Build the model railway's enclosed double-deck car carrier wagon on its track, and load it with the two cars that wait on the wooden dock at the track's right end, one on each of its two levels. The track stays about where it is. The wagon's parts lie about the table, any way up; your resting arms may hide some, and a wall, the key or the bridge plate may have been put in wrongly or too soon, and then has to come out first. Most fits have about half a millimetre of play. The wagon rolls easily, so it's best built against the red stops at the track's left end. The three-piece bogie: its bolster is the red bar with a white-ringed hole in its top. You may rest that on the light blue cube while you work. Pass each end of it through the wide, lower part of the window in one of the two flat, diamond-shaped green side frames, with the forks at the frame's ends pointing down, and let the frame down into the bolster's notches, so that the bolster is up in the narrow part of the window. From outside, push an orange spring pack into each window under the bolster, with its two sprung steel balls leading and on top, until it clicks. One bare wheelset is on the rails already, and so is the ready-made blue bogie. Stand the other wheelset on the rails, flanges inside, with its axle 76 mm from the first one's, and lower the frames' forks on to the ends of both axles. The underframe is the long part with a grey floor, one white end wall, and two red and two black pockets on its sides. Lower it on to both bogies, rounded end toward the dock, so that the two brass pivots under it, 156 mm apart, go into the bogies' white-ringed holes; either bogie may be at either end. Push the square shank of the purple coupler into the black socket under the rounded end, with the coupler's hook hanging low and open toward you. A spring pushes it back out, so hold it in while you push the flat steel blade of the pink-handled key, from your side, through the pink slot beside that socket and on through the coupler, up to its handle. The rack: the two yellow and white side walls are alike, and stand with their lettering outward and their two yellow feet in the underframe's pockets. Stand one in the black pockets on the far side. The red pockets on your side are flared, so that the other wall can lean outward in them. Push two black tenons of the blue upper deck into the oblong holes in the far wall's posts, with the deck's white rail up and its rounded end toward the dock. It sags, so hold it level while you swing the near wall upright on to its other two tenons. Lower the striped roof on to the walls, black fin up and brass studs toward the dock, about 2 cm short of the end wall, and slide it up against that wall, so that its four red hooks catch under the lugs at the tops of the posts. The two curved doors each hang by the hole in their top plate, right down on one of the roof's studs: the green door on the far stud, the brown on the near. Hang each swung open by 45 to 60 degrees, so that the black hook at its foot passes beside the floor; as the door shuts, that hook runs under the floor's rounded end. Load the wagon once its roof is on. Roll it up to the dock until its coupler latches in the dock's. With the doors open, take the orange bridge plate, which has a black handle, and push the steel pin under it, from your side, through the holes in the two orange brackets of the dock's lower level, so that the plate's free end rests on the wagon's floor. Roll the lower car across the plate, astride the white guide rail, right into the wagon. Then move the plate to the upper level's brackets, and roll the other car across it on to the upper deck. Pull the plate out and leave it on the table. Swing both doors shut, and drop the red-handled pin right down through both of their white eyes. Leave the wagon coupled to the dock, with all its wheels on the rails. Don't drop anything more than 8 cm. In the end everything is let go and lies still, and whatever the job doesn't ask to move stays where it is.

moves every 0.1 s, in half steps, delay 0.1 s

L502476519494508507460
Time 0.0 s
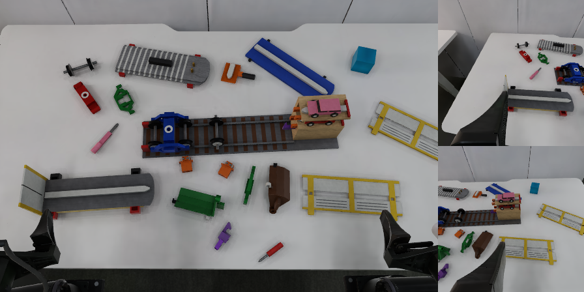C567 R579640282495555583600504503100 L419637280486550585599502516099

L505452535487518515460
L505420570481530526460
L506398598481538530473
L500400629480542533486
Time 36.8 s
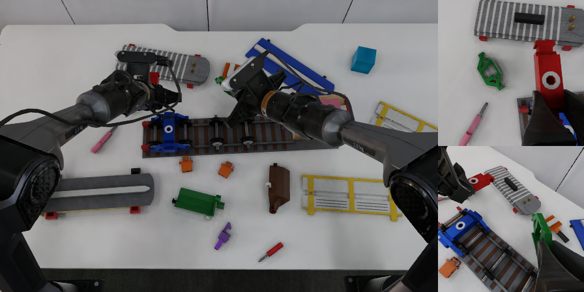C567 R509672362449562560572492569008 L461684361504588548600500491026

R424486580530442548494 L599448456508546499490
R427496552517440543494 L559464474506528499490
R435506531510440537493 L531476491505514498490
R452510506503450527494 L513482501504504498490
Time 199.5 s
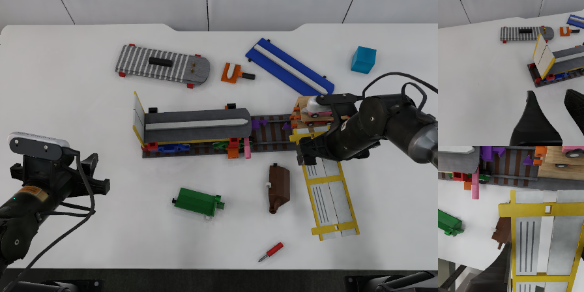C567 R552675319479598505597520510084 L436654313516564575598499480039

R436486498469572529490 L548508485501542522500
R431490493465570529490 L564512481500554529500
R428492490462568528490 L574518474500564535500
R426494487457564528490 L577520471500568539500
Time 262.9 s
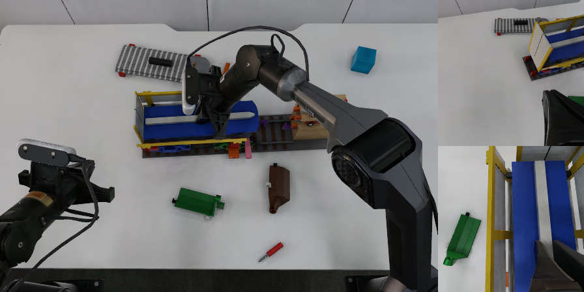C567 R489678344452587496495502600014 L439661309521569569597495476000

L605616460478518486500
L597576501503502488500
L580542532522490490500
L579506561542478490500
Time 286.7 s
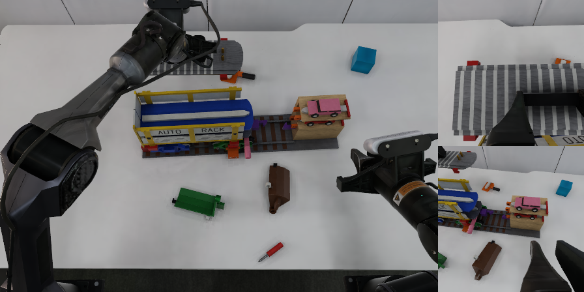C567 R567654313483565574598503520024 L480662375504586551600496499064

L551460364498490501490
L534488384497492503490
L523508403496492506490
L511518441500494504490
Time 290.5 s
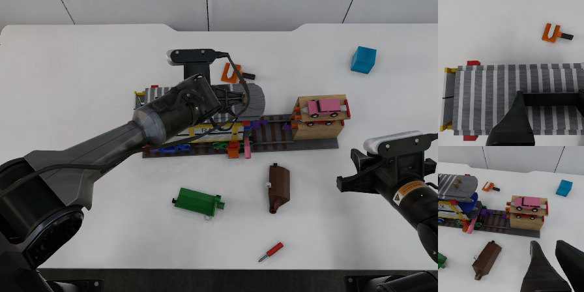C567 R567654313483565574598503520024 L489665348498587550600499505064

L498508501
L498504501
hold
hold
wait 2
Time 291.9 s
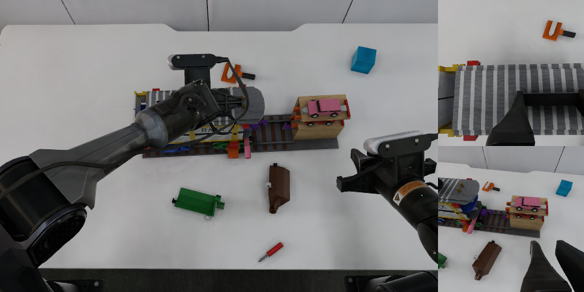C567 R567654313483565574598503520024 L490668348498587550600499505064

hold
L494502501
L487502501
L489502500
L493500499
L500500500
hold
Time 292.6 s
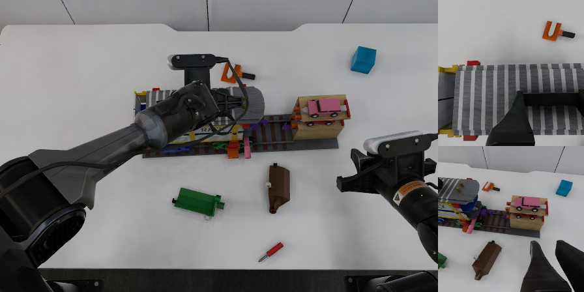C567 R567654313483565574598503520024 L489668348499586551600499504064

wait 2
L496498500
L491498500
L491498500
L491498500
L493498499
L493498499
L493498499
L495500498
L492500497
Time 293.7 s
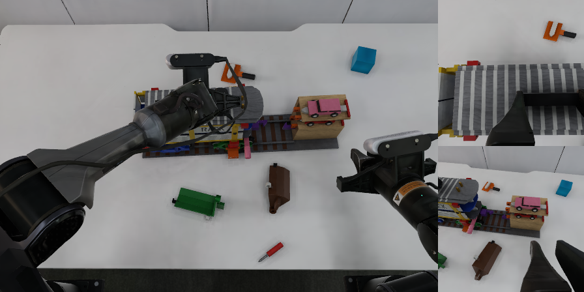C567 R567654313483565574598503520024 L489668348499586550600499504064

L488500497
L486500498
L487500499
L485500500
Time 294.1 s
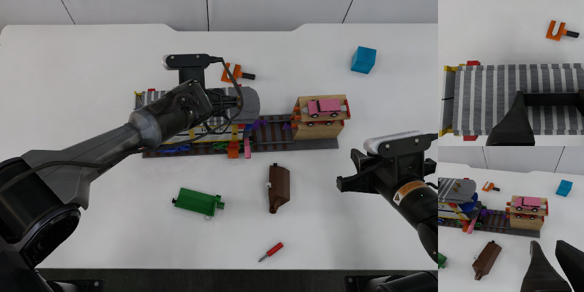C567 R567654313483565574598503520024 L487668348498587550600499505064

L485500500
L484500498
L486500498
L490500498
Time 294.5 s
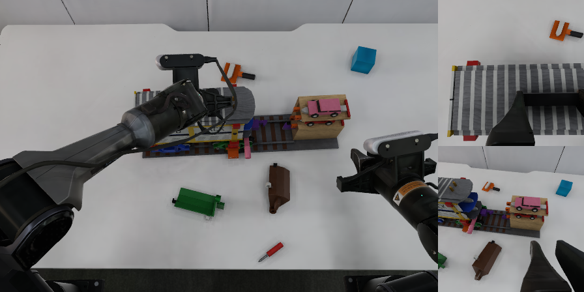C567 R567654313483565574598503520024 L484668348498587550600499505064

L496498500
L496500500
L496500502
L496500502
L496498502
L496500502
L496500502
L496500502
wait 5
R484508518501490493516 L502498499
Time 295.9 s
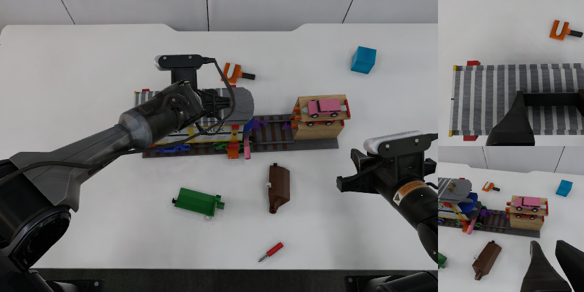C567 R567654313483565574598503520024 L484668348499587550600499504064

R466514537503482488516 L507498497
R438524552506468484508 L505498498500500500515
R417530559507458482500 L506498499500500500515
R387548550506444484500 L509492496502500499512
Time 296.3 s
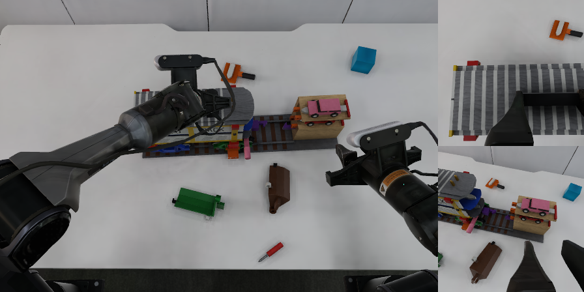C567 R561658319480567572595497530039 L483668348499587550600499505071

R365564540501434488500 L511488491
R355578509496430495500 L516488491
R354582486491428500500 L514492492
R362584456485430505500 L514498492
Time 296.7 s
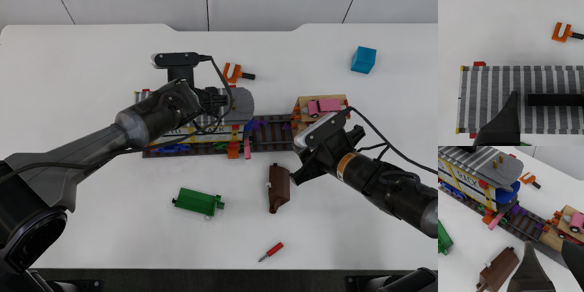C567 R544668326464570562582491557039 L482667348498586550600499506077

R369586436479432507500 L515498494
R386586415473436508500 L515500494
R398586403470440507500 L515500494
R420576402470448507500 L513488485
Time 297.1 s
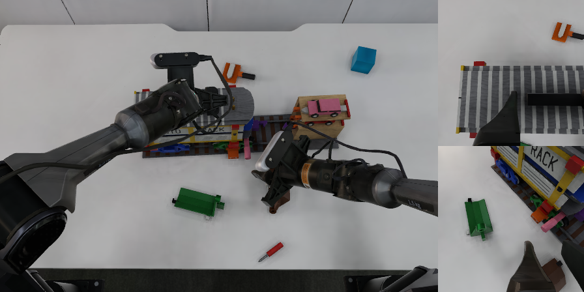C567 R523684318444574536555501584039 L482667348498586550600499506077

R435568408472456506500 L512476482
R453550429480468504500 L493460475499504498500
R463536446486478502500 L477452468498506496500
R475522467492486501500 L446450458500512496500
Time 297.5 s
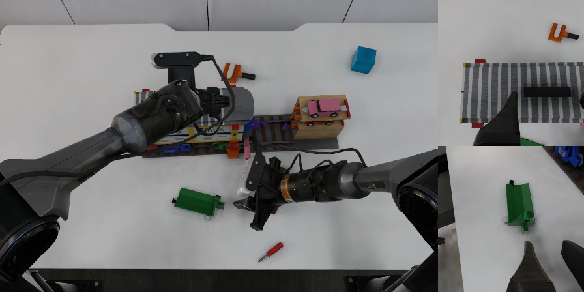C567 R511697303436576506531518593039 L483662345499586551600498505077

R483512481496492502500 L422456452501516493500
R491506489 L394464444509520490500
R494502492 L382470441515524489500
R495498493 L378482432524522489500
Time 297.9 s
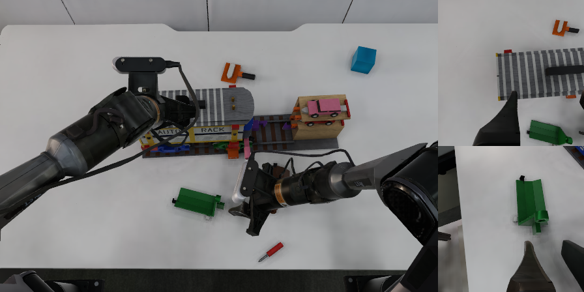C567 R509700301435576502527521594039 L467654336506585552600495497077

R496498495 L379490424530522493500
R496498495 L391502421536518497500
R498498495 L401508424538514501500
R498498495 L423512435536508502500
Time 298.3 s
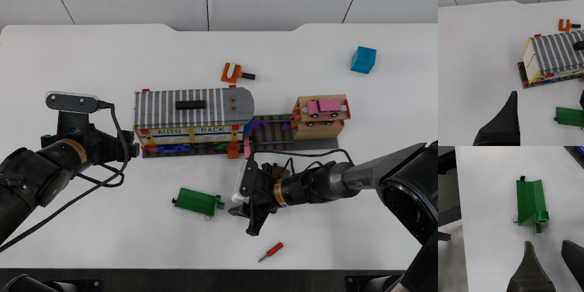C567 R508700301435576502527521594039 L445653321514576563599494486077

R498498496 L438512449535506504500
L467504475523504503500
L487496495514502502500
L499490507508500499500
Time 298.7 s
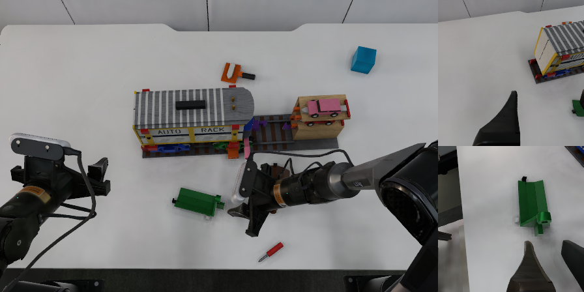C567 R508700300435576501526521594039 L436656312515567573598498482077

L500492509505498498500
L500494509
L501494506
L501496506
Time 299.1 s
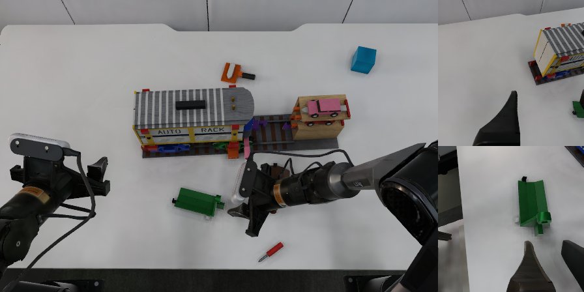C567 R508700300435576501526521594039 L436655312515566574598499481077

L500498504
hold
hold
hold
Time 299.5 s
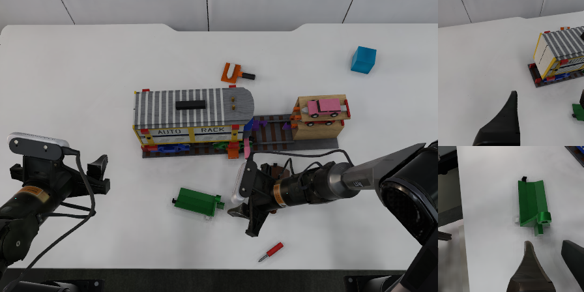C567 R508700300435576501526521594039 L436654313515564575598498482077

hold
R495508498
R487514499
R481522502
R477526503
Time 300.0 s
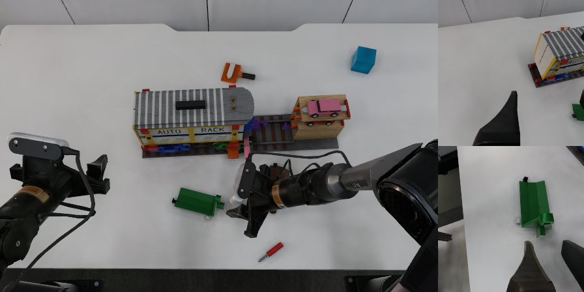C567 R507700300435576501526521594039 L436654313515564575598498482077

R481520506
R484516507
R485516506498500501500
R484516507
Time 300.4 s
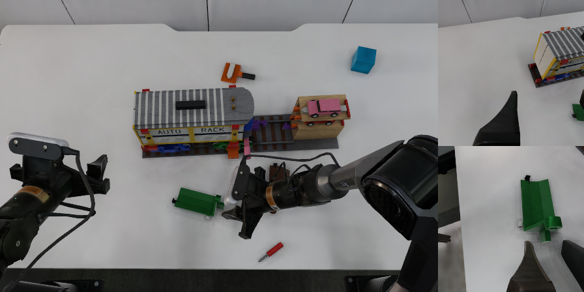C567 R504703299435576501526521594039 L436654313515564575598498482077

R485516506
R487516506
R487516506
R487514506
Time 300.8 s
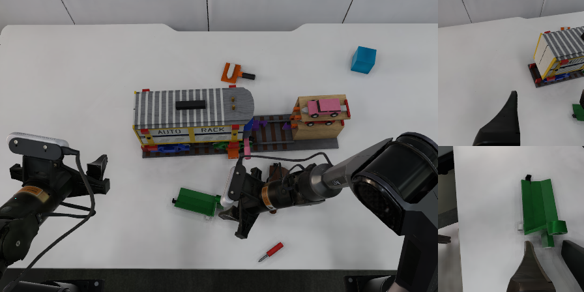C567 R503706300435576500526523594039 L436654313515564575598498482077

R491508504
R493506505
R496504506
R496504506
